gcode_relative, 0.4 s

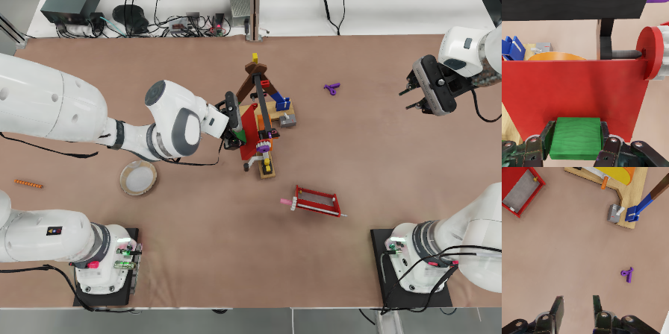R 337 -383 394, 28 12 -95, 86 41 31, 32. L 346 63 170, 13 -52 -85, -98 -20 -2, 50. Camera -53 19 934, 35 1 -94, 0 -100 -1

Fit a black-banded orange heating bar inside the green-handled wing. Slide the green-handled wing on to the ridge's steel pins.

T1 G91 G1 X0.0 Y0.0 Z0.0 A0.0 B0.0 C0.0 S32.5
T2 G91 G1 X-0.2 Y0.6 Z1.2 A0.0 B0.0 C0.0 S10.9
